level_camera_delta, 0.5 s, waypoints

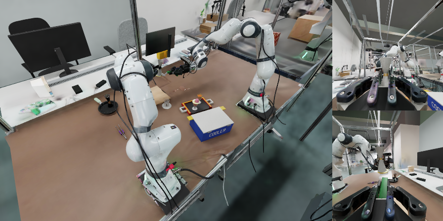R 33 711 1181, -89 0 -46, -46 7 89, 20. L -50 626 1119, 87 -29 39, 41 0 -91, 21. Camera 964, 0 70 72, 100 0 0

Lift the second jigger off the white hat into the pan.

R500485500511501487480 L497500500502499496480
